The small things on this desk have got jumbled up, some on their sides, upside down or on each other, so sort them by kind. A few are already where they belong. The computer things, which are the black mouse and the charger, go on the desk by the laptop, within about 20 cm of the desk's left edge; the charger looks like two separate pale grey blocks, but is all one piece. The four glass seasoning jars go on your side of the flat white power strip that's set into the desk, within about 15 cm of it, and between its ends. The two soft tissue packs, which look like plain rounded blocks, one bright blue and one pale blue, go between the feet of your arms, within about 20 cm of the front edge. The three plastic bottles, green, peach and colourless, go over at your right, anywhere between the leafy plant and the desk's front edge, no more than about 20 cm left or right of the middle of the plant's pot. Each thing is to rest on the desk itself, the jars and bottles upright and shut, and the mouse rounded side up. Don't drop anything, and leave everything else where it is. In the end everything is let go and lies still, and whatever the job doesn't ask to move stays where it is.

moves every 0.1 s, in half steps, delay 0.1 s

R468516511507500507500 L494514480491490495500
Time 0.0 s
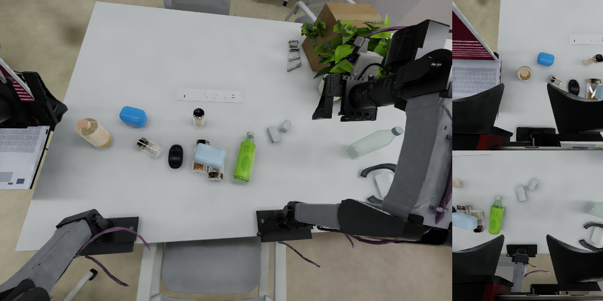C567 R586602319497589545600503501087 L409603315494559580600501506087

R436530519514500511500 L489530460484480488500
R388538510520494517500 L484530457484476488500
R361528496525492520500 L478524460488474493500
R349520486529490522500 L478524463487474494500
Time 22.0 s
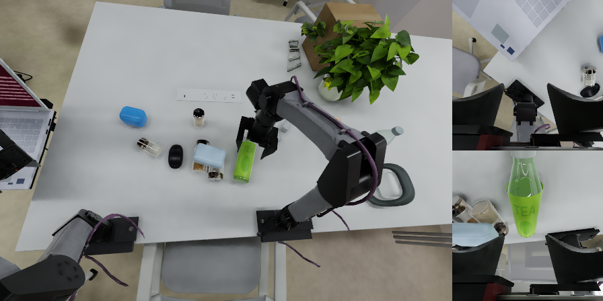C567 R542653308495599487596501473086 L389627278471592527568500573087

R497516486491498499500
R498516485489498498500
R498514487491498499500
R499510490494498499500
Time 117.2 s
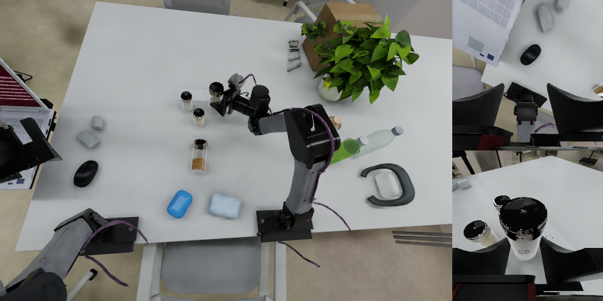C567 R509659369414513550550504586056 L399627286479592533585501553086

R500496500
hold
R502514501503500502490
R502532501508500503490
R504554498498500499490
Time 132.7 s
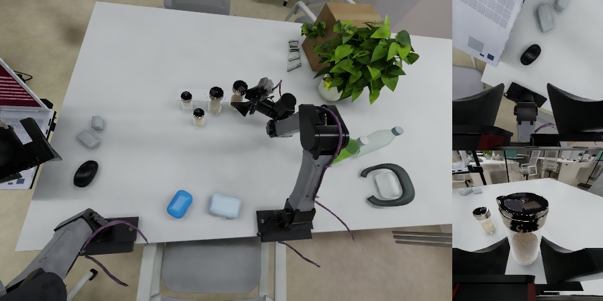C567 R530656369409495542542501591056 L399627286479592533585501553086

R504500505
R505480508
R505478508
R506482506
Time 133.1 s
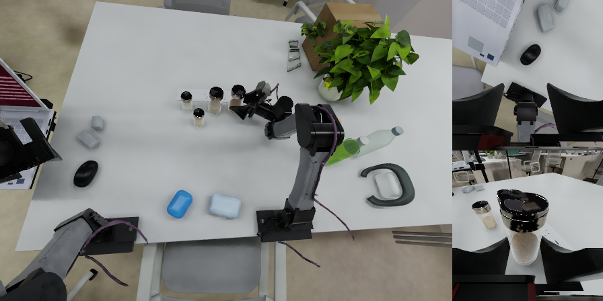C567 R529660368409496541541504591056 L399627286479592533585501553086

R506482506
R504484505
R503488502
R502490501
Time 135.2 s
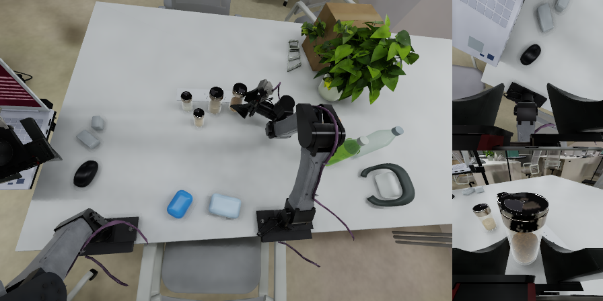C567 R530658369409495541541503591056 L399627286479592533585501553086

R500544504500500500490
R500572500491500499490
R500586496484500499490
R500580493484500499490
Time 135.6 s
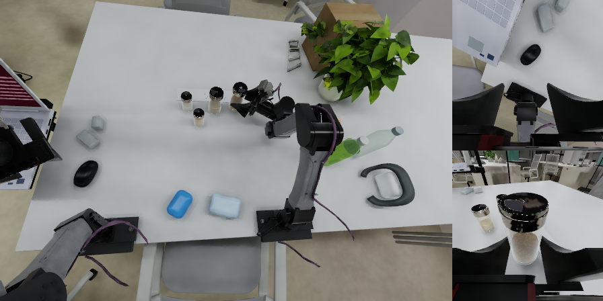C567 R530660369409492541541499591056 L399627286479592533585501553086

R500558496488500500490
R499546497489502498490
R499544497488502500490
R499544497488502500490
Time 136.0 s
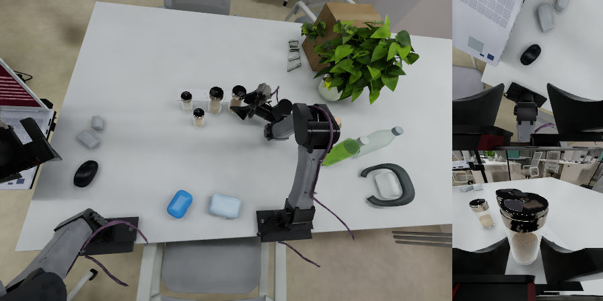C567 R530661369409493541541500591056 L399627286479592533585501553086

R499544497488502500490
R499544497488502500490
R499538497491500499490
R500524500
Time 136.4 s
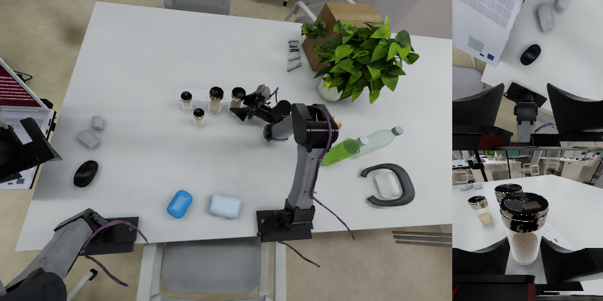C567 R530665369409494541541502591056 L399627286479592533585501553086

R499510502
R501504503
hold
hold
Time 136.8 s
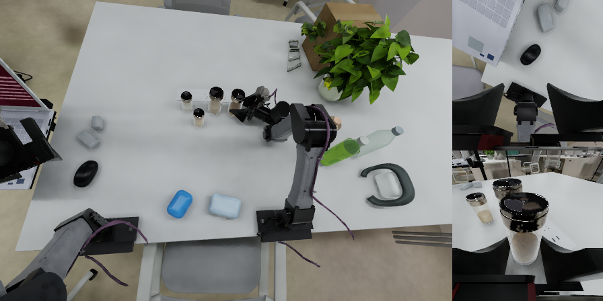C567 R530666369409494541541503591056 L399627286479592533585501553086

hold
hold
R500502500500500500532
R500502500500500500532
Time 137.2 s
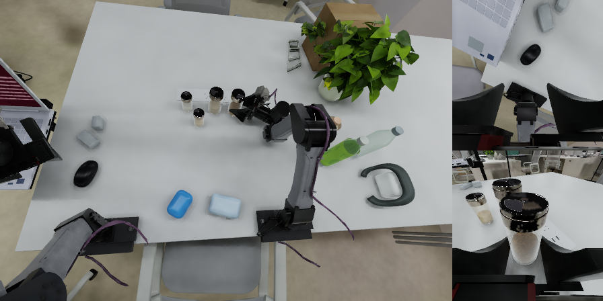C567 R530666369409494541541503591060 L399627286479592533585501553086

R499504497498500499524
R500506496
R500506496
R499504494
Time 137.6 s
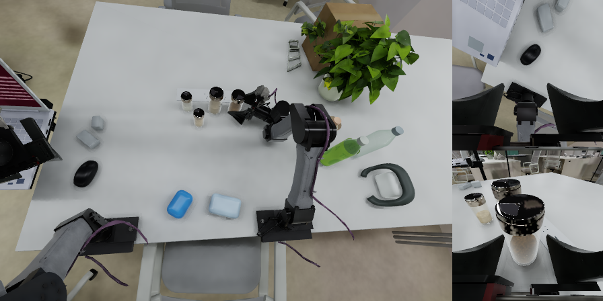C567 R530666369409494541541503591087 L399627286479592533585501553086

R500504496
R500504496
R500504496
R500502496
R499502494
hold
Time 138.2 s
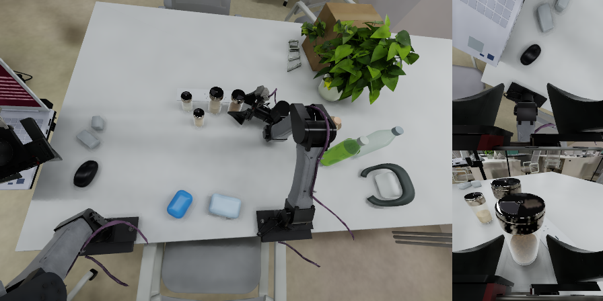C567 R530667369409495541541503591087 L399627286479592533585501553086

hold
hold
hold
R512496481493500500500
R522494464485498502500
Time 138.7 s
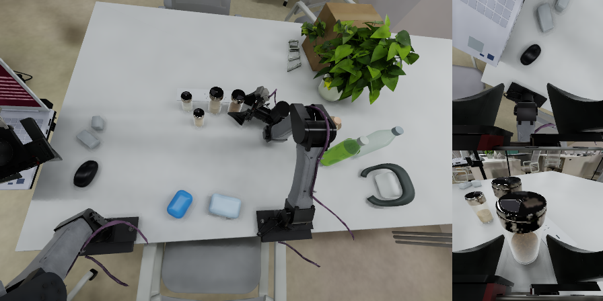C567 R530668368409496541541505591087 L399627286479592533585501553086

R536470461487498502500
R546438472495498504500
R553406483505496503500
R558394489510496504500
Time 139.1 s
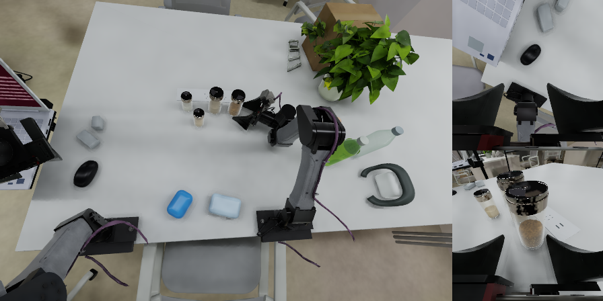C567 R536666363410499543543513590087 L399627286479592533585501553086

R553386490516496501500
R544384490519496500500
R523418489514496500500
R509454489507494500500
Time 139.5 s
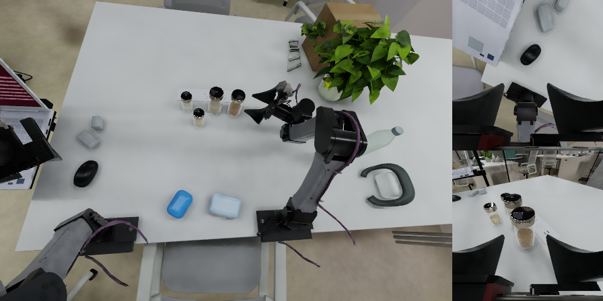C567 R545650363410495544543505590087 L399627286479592533585501553086

R501482491
R501490494
R503488495
R502488497
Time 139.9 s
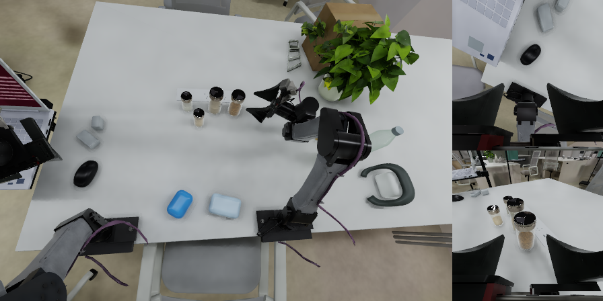C567 R545648362409495542542503591087 L399627286479592533585501553086

R504488498
R501488498
R500488500
R500492500
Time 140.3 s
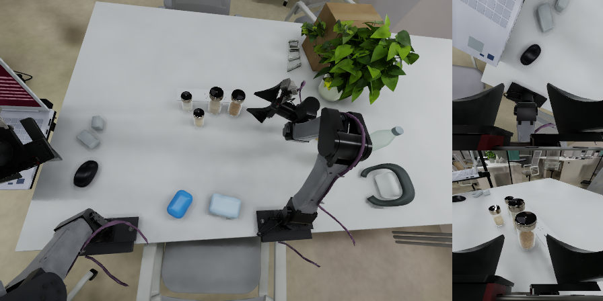C567 R546647362409495541541504591087 L399627286479592533585501553086

R502496501
hold
hold
hold
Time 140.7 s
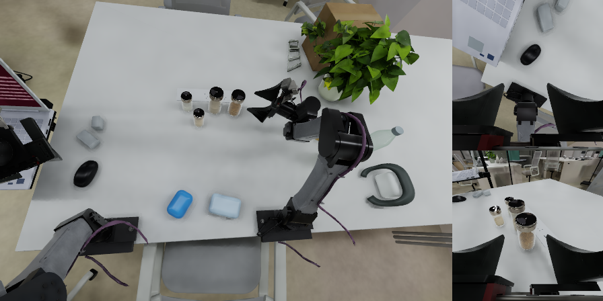C567 R546646361409494541541504591087 L399627286479592533585501553086

hold
hold
hold
hold
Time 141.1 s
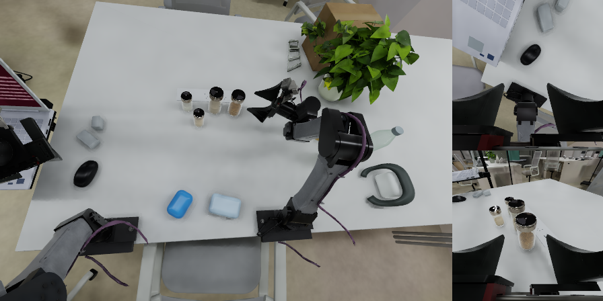C567 R546646361409494541541504591087 L399627286479592533585501553086

hold
hold
hold
hold
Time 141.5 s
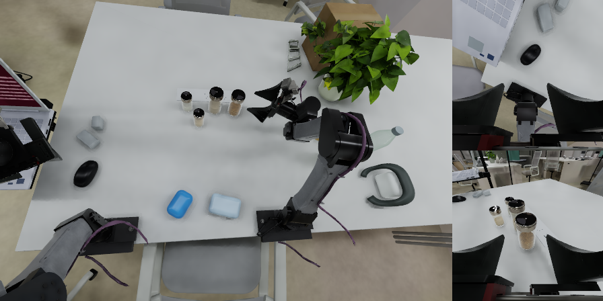C567 R546646361409494541541504591087 L399627286479592533585501553086

hold
hold
hold
hold
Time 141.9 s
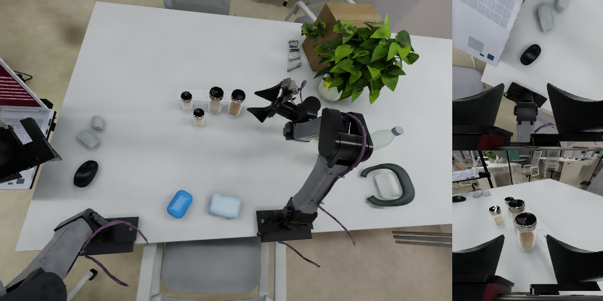C567 R546646361409494541541504591087 L399627286479592533585501553086

done
